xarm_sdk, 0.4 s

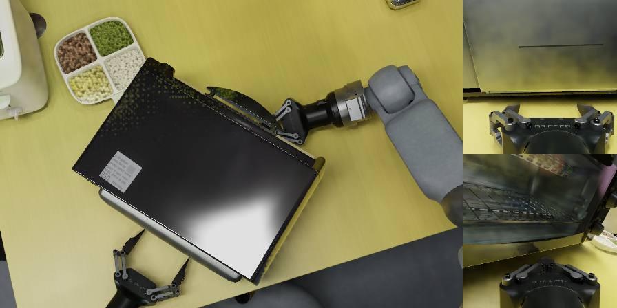R 434 25 16, -25 92 -29, 89 34 31, 0. L 217 160 11, 84 -46 -29, -48 -88 0, 99. Camera 148 35 1146, 21 1 -98, 6 -100 0
right.set_servo_cartesian([434.4, 24.9, 15.9, 133.2, -64.5, 154.7])
right.set_gripper_position(0)
left.set_servo_cartesian([216.8, 160.4, 11.5, -179.1, -73.2, -29.6])
left.set_gripper_position(825)

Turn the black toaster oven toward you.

right.set_servo_cartesian([428.6, 39.8, 9.5, 133.3, -64.8, 154.6])
left.set_servo_cartesian([227.0, 155.7, 6.1, -179.2, -73.1, -29.3])
left.set_gripper_position(828)
